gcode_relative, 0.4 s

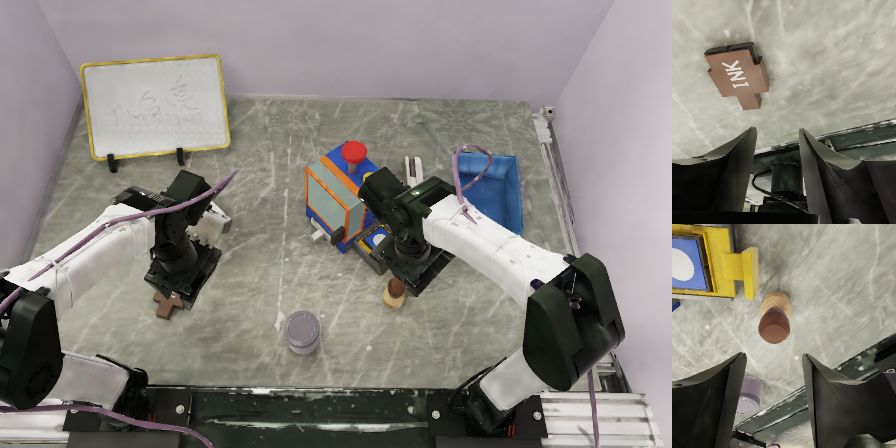R 216 -156 110, 17 -18 -97, -70 -72 1, 55. L 185 232 85, 7 -2 -100, -42 -91 -1, 42. Camera -175 -14 938, 52 -3 -86, 1 -100 4

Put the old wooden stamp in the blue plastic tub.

T1 G91 G1 X-0.1 Y0.3 Z0.1 A0.0 B-0.2 C0.1 S55.5
T2 G91 G1 X4.0 Y22.0 Z-6.3 A0.0 B-0.6 C3.6 S41.9
